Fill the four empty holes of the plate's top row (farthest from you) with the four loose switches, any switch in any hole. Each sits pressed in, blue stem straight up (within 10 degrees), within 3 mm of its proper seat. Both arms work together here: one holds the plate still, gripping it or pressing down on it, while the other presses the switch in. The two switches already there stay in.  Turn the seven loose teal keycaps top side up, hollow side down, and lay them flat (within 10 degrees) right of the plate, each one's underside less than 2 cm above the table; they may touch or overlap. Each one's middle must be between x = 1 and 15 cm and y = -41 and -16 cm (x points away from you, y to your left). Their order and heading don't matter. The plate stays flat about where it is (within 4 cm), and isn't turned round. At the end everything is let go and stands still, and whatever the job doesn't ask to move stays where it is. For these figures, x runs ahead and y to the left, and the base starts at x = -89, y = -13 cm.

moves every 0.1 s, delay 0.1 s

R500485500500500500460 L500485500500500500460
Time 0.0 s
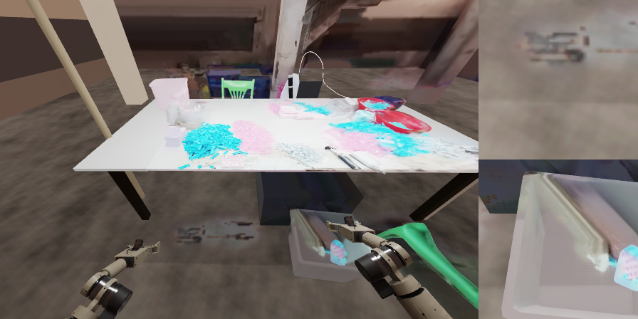C539 R612680351503572570600496499076e619636234 L393705337499573568600500501076e389639219 E500540

R500470500500500500460 L500470500500500500460
R500460501500500500463e520493515 L500461501500500500462
R499455501501500500482e525490520 L501456501500500500480
R500473502501499499495 L501474501501501500494
R500494502 L500495501
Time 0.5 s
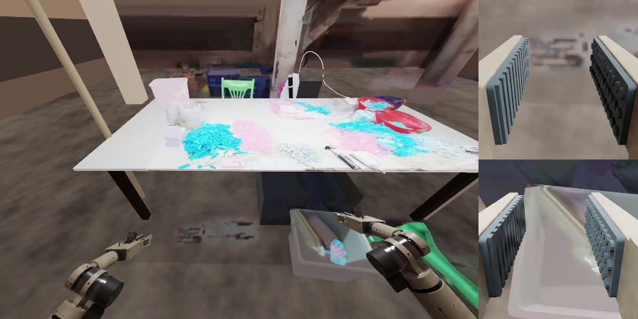C539 R612663350504572569600496499031e624634239 L393688337499573568600500502031e387639219 E500540

hold
hold
hold
R505500499500501499500e502500497
R521501496501504497500e508499492
R540500492503508494500e516498485
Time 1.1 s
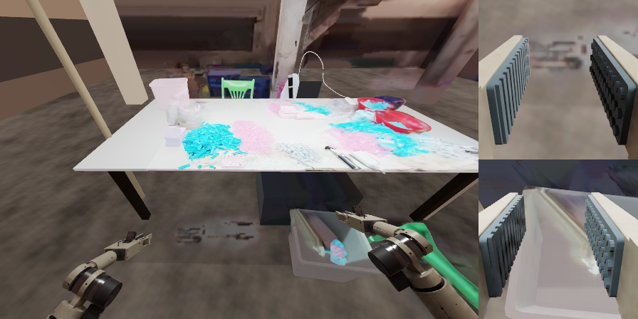C539 R616662350507571570600494497030e628633238 L393687337499573568600500501031e386639219 E500540

R557498487504511491500e524496479
R569492483506512487500e530492474
R574484479507512485500e535488469
R574476476508510483500e539482466
R569466476511507481500e541476463
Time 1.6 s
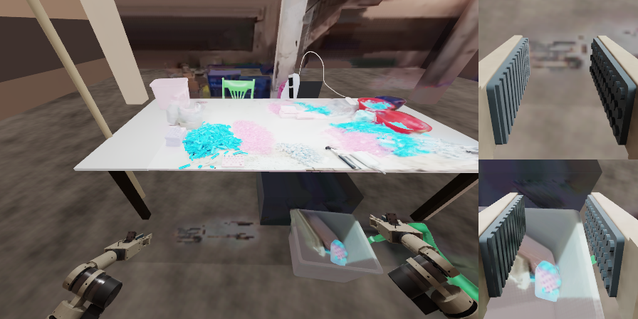C539 R653655341539555574592471473030e644627224 L393687337499573568600500501031e386639219 E500540

R558458476511502480500e542469463
R542452479511497479500e541462466
R523453484510493480500e539457471
R504457488508489483500e536453477
R488463490506484485500e532449482
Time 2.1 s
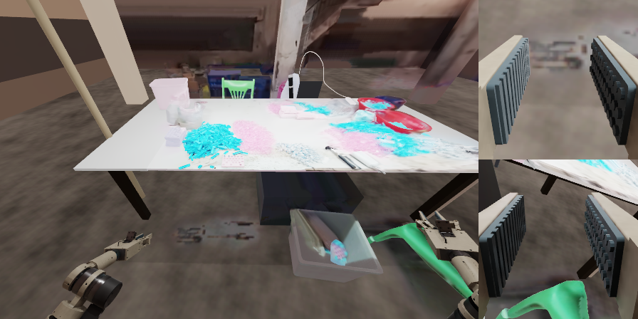C539 R672631332548524584580448469030e663609209 L393687337499573568600500501031e386639219 E500540

R474471491503481486500e529447486
R466483491500480489500e523450494
R460492490498479491500e519451499
R460500488497481493500e514457504
R461505487496482495500e511463506
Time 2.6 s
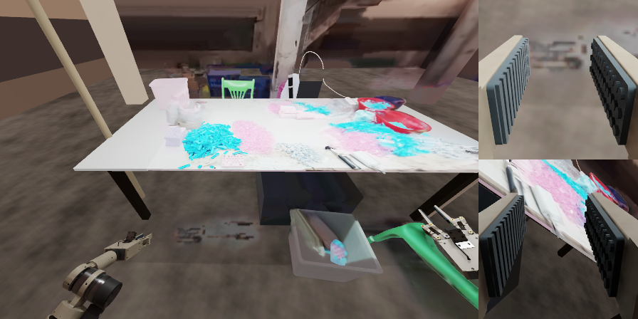C539 R655620327517513598573432496030e676583204 L393687337499573568600500501031e386639219 E500540

R467508487495485496500e508470506
R477507489495489497500e505478505
R488505493497494499500e502488503
R496502497e501496502
hold
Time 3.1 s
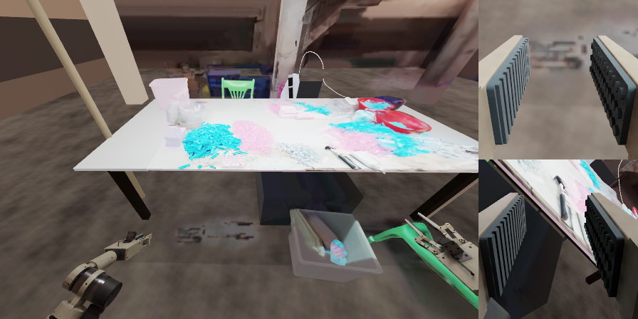C539 R642623322498519598568429516030e680570206 L393687337499573568600500501031e386639219 E500540

hold
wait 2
L498499501e500500501
L492496504502501503500e495499500
L483492508504502506500e489498499
L476488511506503508500e483497499
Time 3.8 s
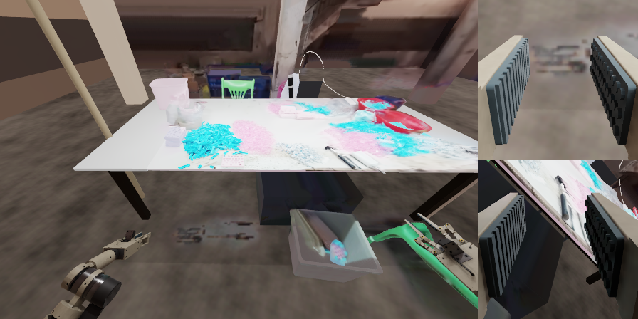C539 R642623321498519598568429516030e680570206 L390686338498571570600503500031e384639219 E500540

L470482515508504511500e477495499
L466477517509506513500e472493499
L463470520511508516500e468490499
L462462522512510519500e464487500
L466457522512512520500e461484501
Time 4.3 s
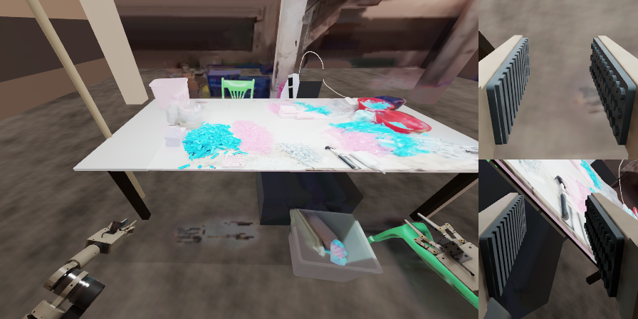C539 R642623321498519598568429516030e680570206 L371670350491553584594533490031e367633219 E500540

L472451522513514521500e460480502
L478446521513517524500e458476503
L487444519513519525500e458471505
L497443517513521526500e458467507
L508444513512524528500e459462509
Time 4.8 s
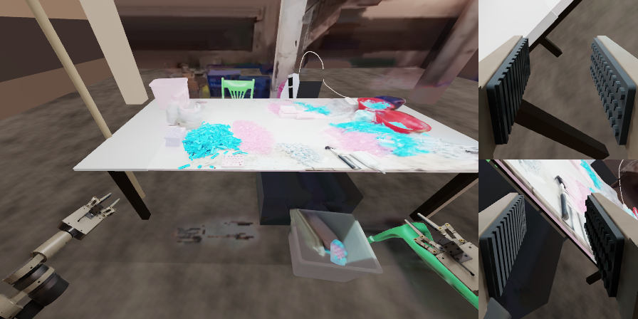C539 R642623321498519598568429516030e680570206 L362642360502530596567571477031e347621221 E500540

L518450507510525528500e462459511
L526455501508527530500e464454513
L532465494506528530500e469451514
L536475487505529530500e474450516
L536484481503530531500e478447517
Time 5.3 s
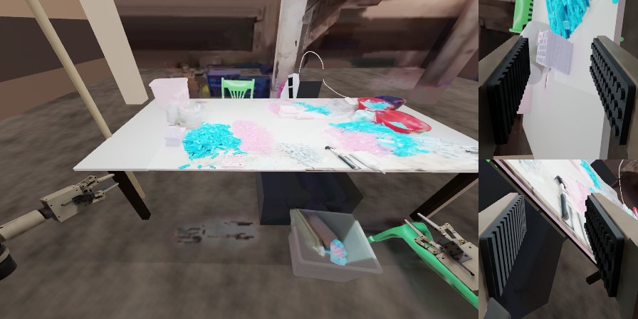C539 R642623321498519598568429516030e680570206 L378617360542526587495596473031e327594229 E500540

L534494474501531531500e484446519
L527501469499530531500e489445520
L521509463497530532500e494443521
L511513461495529531500e499444522
L502515459493528530500e505448522
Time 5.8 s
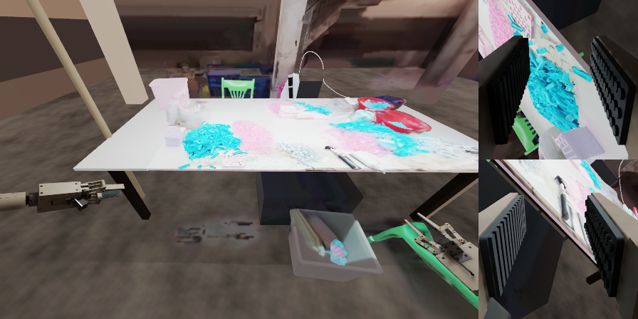C539 R642623321498519598568429516030e680570206 L392618343559557557436576491031e321567238 E500540

L494516458491526530500e509450523
L484508463492524528500e513452521
L478507463491523528500e516455520
L474502467491519526500e519460518
L472497471491517525500e521464518
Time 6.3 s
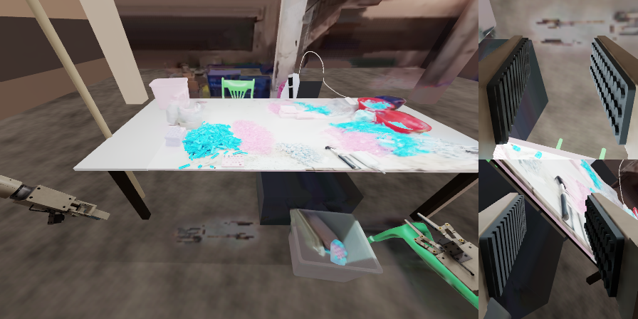C539 R642623321498519598568429516030e680570206 L385624321535592518407531520031e328541250 E500540

L471492475491516524500e521469517
L472490479491514521500e521473515
L474488482492511519500e521476513
L478486486494509517500e519480510
L482486489494508514500e517484509
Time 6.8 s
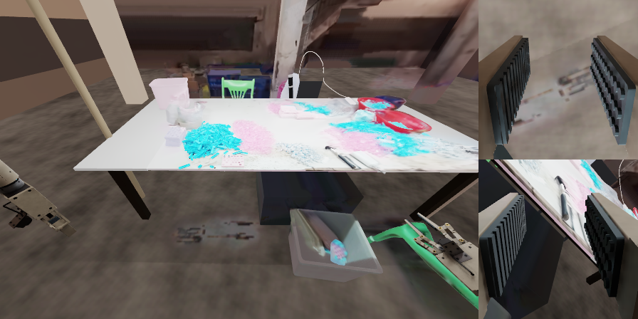C539 R642623321498519598568429516030e680570206 L369619308496600497410498543031e338525258 E500540

L486489492495506511500e513488507
L490492495497504508500e509492504
L495495497498502504500e505495502
L499498499e501498500
hold
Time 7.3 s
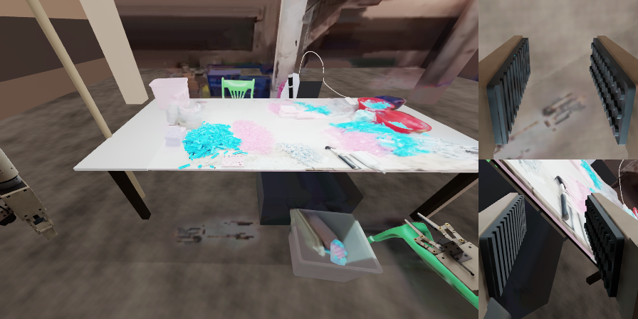C539 R642623321498519598568429516030e680570206 L364614304481598491415488551031e344520261 E500540

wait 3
B505499500
B510499500
B515498500
B518498500
B520497500
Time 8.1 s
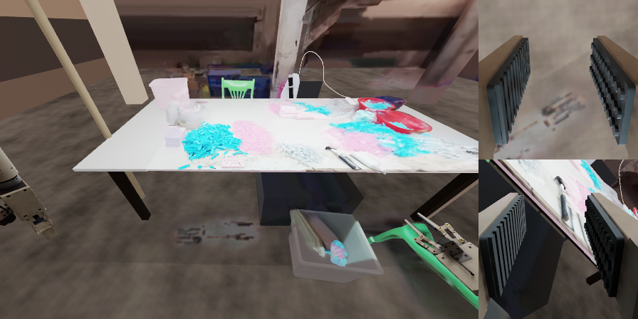C539 R639623320498519598569429515030e676570204 L361614305481598491415488551031e341520261 E500540

B520497500
B520497500
B520497500
B520497500
B520497500
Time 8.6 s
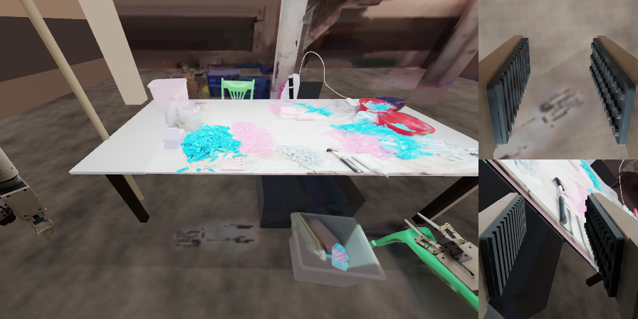C540 R641622322499519598569429515030e678569206 L363613308481598491415488551031e343519264 E500540

B520497500
B520497500
B520497500
B520497500
B520497500
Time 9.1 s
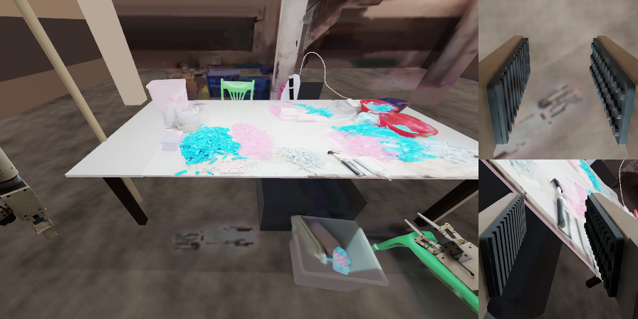C539 R637623318499519598569429515030e674570202 L359614305481598492415488552031e338520261 E500540

B520497500
B520497500
B520498500
B520498500
B520498500
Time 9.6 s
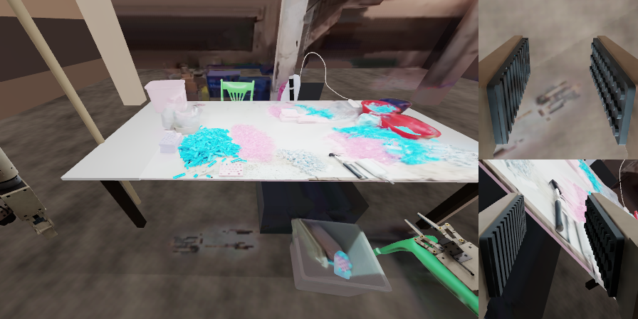C539 R642621324498519598568429515030e680569208 L364612308481598491415488551031e345518265 E500540

B520497500
B520497500
B520497500
B520497499
B520497500
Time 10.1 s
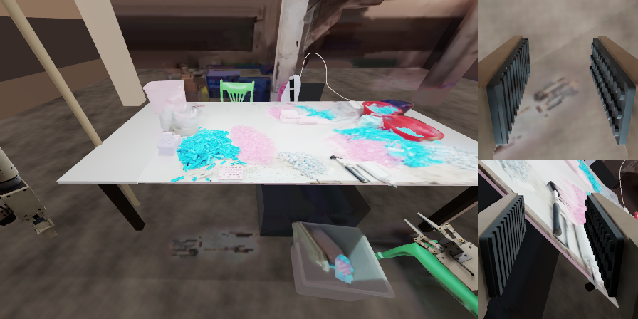C539 R641623324498519598569429515030e678570208 L363614309481598491415488551031e343520266 E500540

B520497500
B520497500
B520497500
B520497500
B521497500
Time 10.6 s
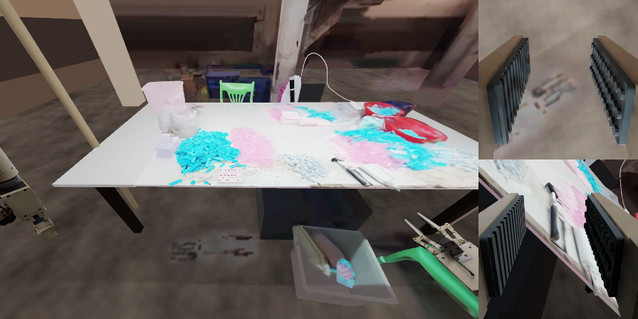C539 R639623323498519598569429515030e676570207 L361614308481598491415488551031e341520264 E500540

B521497500
B521497500
B520497500
B520497500
B520497500
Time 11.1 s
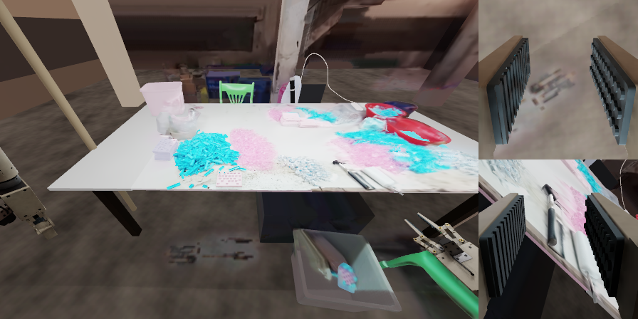C539 R641622325498519598568429515030e679569209 L363613308481598491415488551031e344519265 E500540

B520497500
B520497500
B520497500
B520497500
B520497500
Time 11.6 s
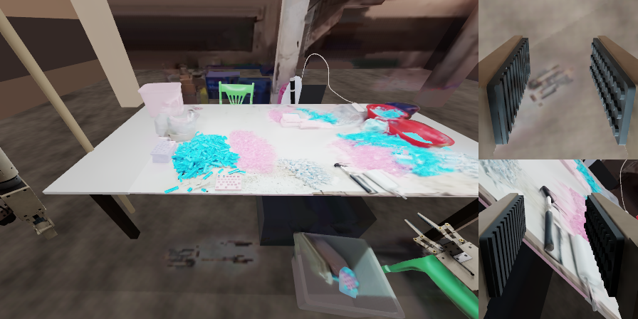C539 R642619325498519598568429516030e680567210 L364611308481598491415488551031e344517264 E500540

B520498500
B520498500
B520498500
B520497500
B520497500
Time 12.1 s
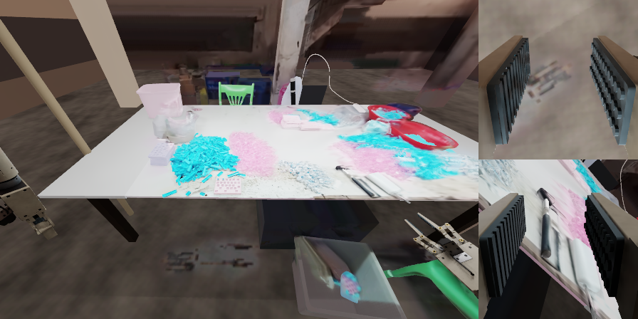C540 R642622322498519598568429515030e680570207 L364614306481598491415488551031e344520263 E500540

B520497500
B520497500
B520497500
B520497500
B520497500
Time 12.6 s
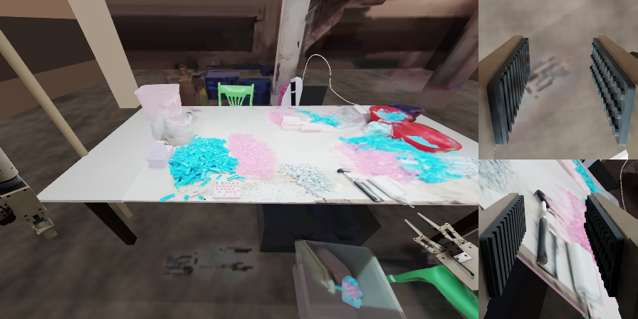C540 R642622322498519598568429516030e680569207 L364613306481598491415488551031e345519262 E500540

B520497500
B520497500
B520497500
B520497500
B520497500
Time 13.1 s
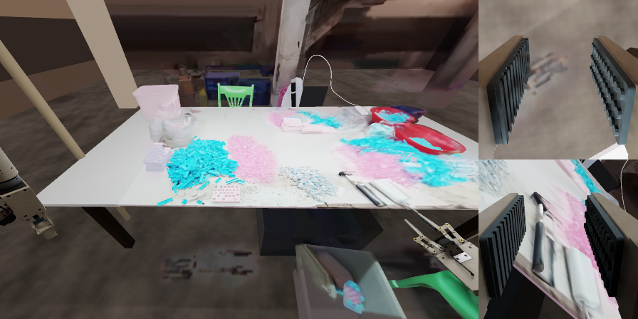C539 R639621324500519598569429514030e675569208 L361613313481598492416488552031e341519269 E500540

B520497500
B520497500
B520497500
B520497500
B520497500
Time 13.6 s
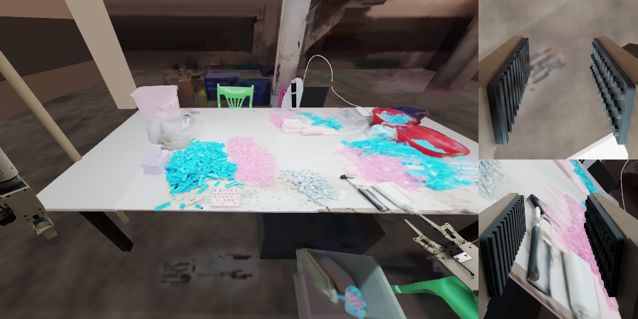C539 R642622323498519598569429515030e679569207 L364613308481598491415488551031e344519265 E500540

B521497500
B521497500
B521497500
B520497500
B520498500
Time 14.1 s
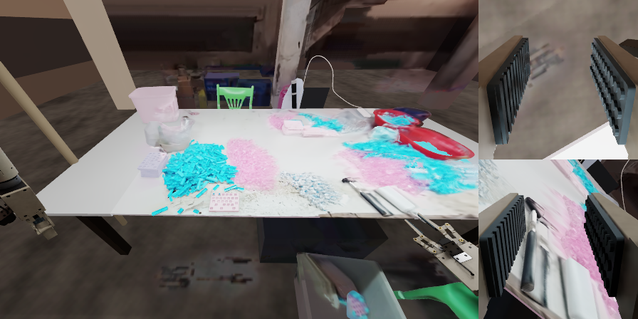C539 R637622323498519598568429515030e674569207 L358613307481598491415488551031e339519264 E500540

B520498500
B520498500
B520497500
B520497500
B520497500
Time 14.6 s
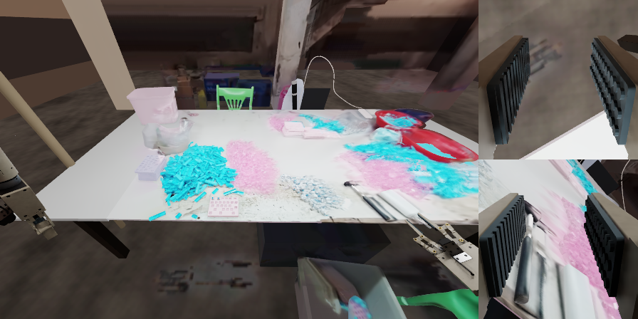C539 R639621322498519598569429515030e676569207 L361613307481598491415488551031e341519264 E500540

B520497500
B520497500
B520497500
B520497500
B520497500
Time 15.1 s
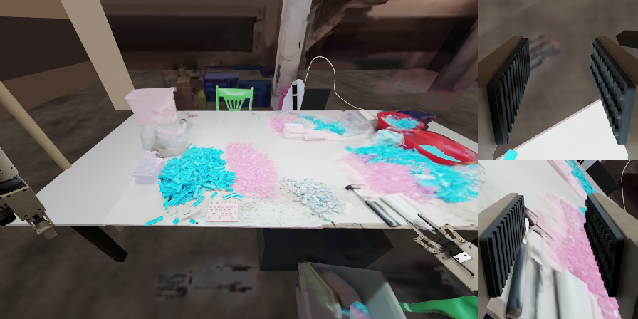C540 R641622325499519598569429515030e677569209 L362613311481598492415488552031e342519268 E500540

B520497500
B520497500
B520497500
B520497500
B520497500
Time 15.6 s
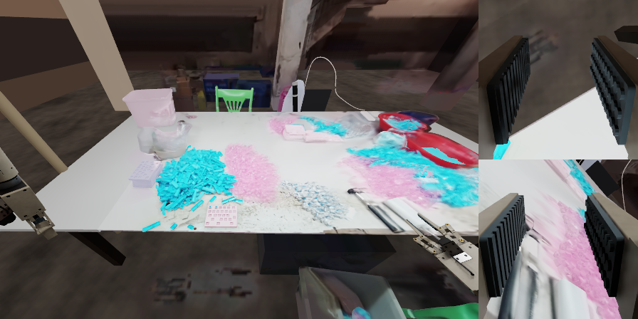C539 R645623329495519598568429517030e686570214 L367614305481598491414488549031e349520261 E500540

B520497500
B520497500
B521497500
B521497500
B521497500
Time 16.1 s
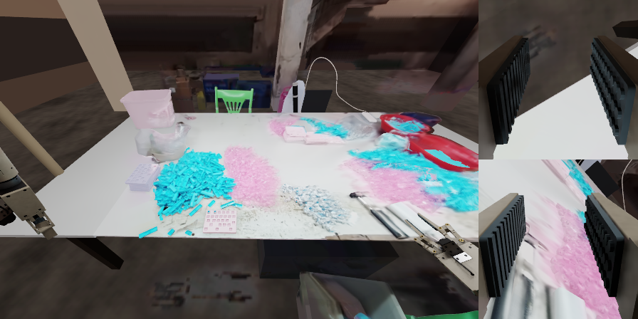C540 R642623325498519598568429515030e680570209 L364614309481598491415488551031e345520265 E500540

B520497500
B520497500
B520498500
B520498500
B520498500
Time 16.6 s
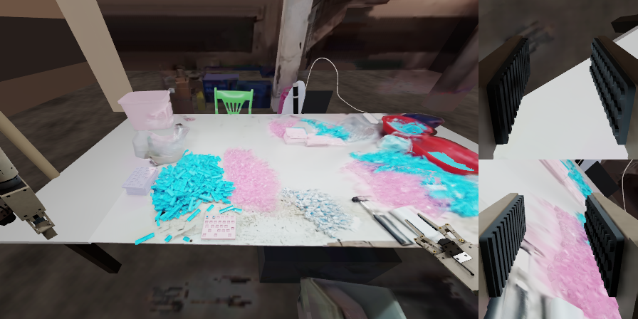C540 R639625325498519598569429515030e676572210 L361616310481598491415488551031e341522267 E500540

B520497500
B520497500
B520497500
B520497500
B520497500
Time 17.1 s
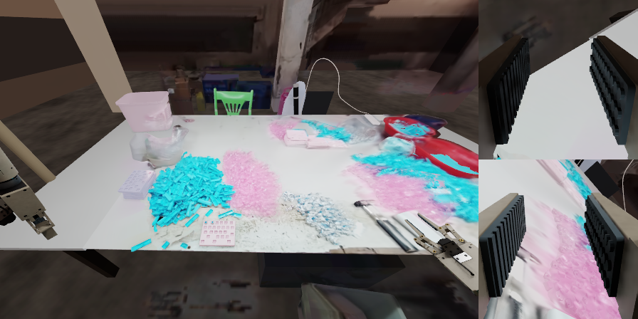C540 R640623321498519598569429515030e677570206 L362614307481598491415488551031e342520263 E500540

B520497500
B520497500
B520497500
B520497500
B520497500
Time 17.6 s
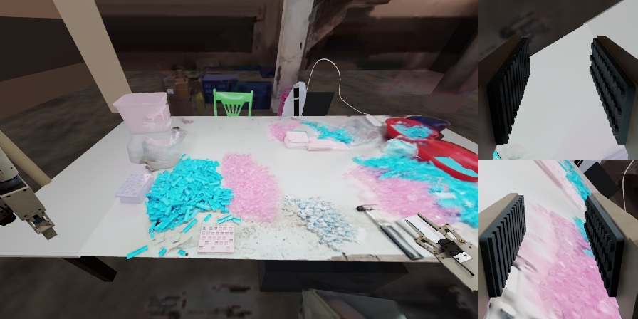C541 R639625320498519598568429516030e677572205 L361616304481598491415488551031e341522260 E500540

B520497500
B520497500
B520497500
B520497500
B520497500
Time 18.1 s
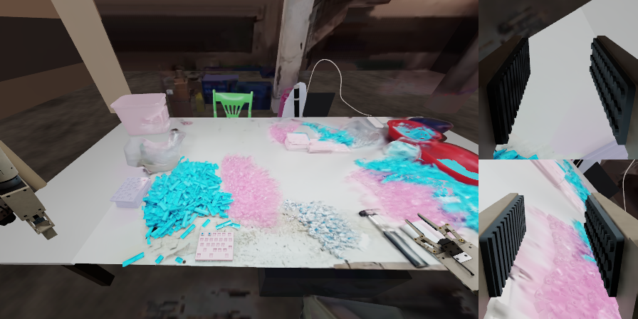C540 R641622322498519598568429516030e679569207 L363613305481598491415488551031e343519261 E500540

B520497500
B520497500
B520497500
B520497500
B520498500
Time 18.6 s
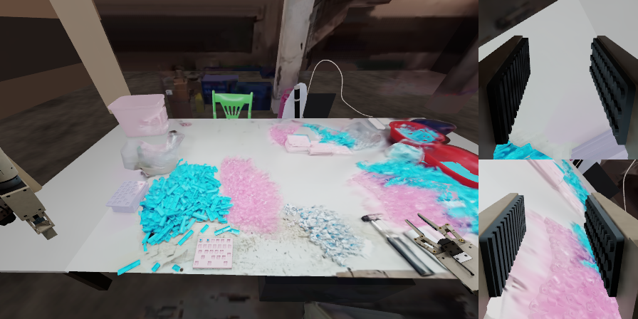C539 R642621324498519598568429516030e680568209 L364612307481598491415488551031e345518264 E500540

B520498500
B520498500
B520497500
B520497500
B520497500
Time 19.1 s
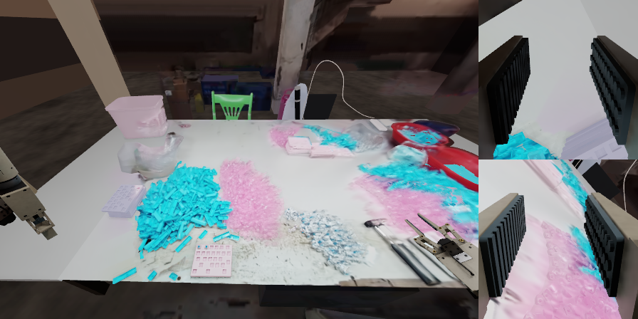C540 R643622322499519598569429515030e679569207 L364613309481598492415488552031e344519265 E500540

B521497500
B521497500
B521497500
B520497500
B520497500
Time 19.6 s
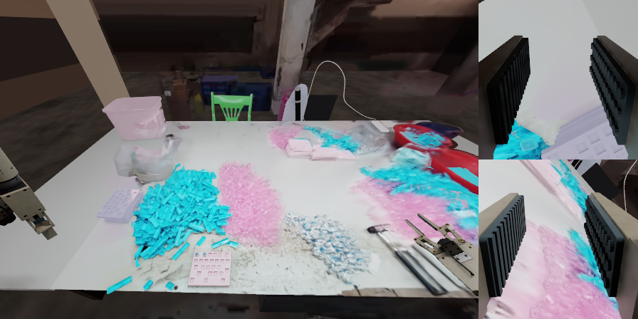C539 R643620327497519598568429516030e682567212 L365611308481598491414488550031e346517265 E500540

B520497500
B520497500
B520497500
B520497500
B520497500
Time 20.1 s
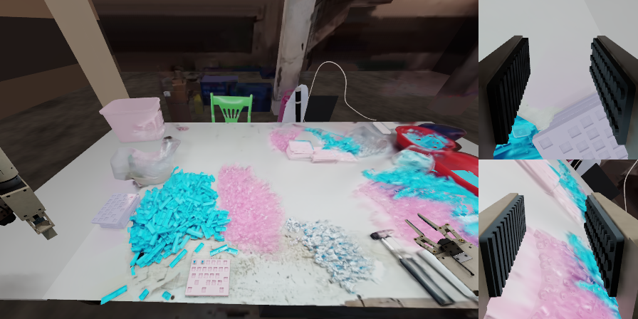C539 R637623325497519598568429516030e676570210 L359614307481598491414488550031e340520263 E500540

B520497500
B520497500
B520497500
B520497500
B520497500
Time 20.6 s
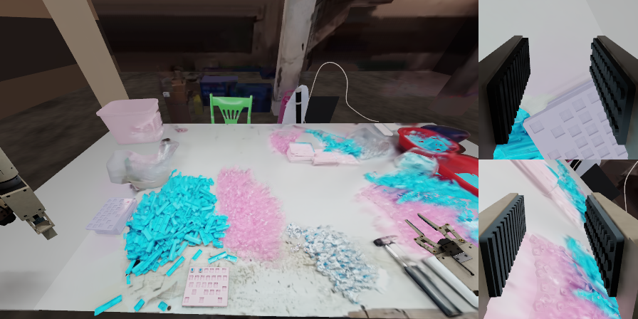C539 R642620321498519598568429515030e680568205 L364612304481598491415488551031e344518260 E500540

B515498500
B510498500
B506499500
hold
hold
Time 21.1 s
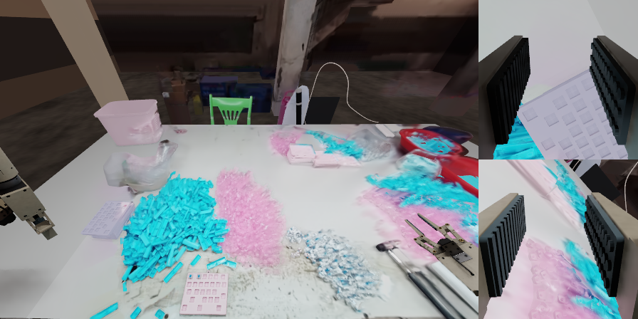C539 R643622321499519598569429515030e680569205 L364613307481598491415488552031e344519264 E500544

hold
hold
E500631
E500631
E500586
E500524
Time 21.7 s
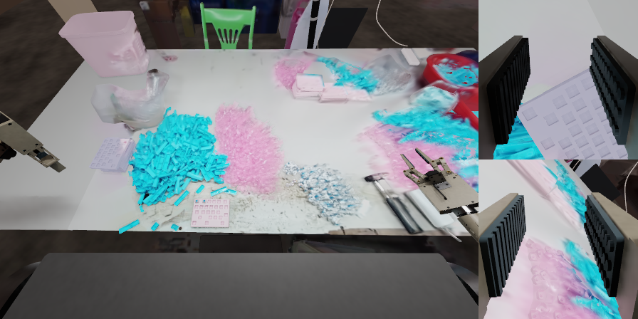C560 R643613327497519598568429516030e681560211 L365604309481598491414488550031e345510265 E500562

hold
hold
R501499500e500498500
R504497500499499498500e502489503
R507493500499497496500e504475507
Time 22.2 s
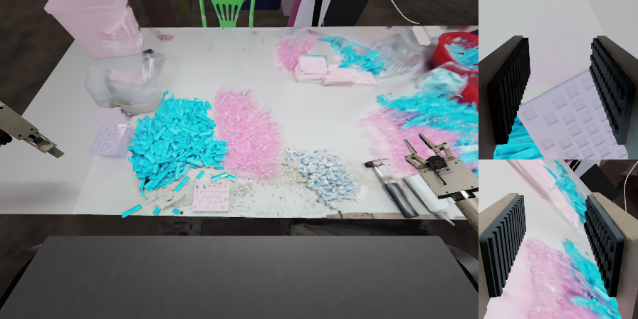C565 R643612327497520598568428516030e682557213 L365603309481598491414488550031e345509265 E500566

R507490501498495496500e504464513
R502489504496492495500e503455521
R493489507496489494500e500450532
R480492510494485495500e496449544
R465495513493482497500e491453552
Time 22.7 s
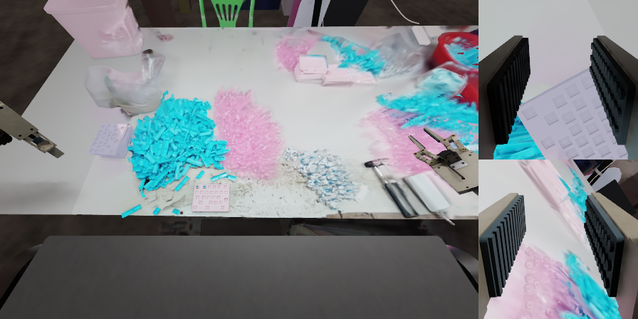C565 R642606329484526595558424530030e682537225 L365603309481598491414488550031e345509265 E500566

R446508511490479499500e485461567
R429517507487476502500e477471574
R413524499485474505500e470483579
R403530487483474508500e465499579
R394534473481473511500e459512577
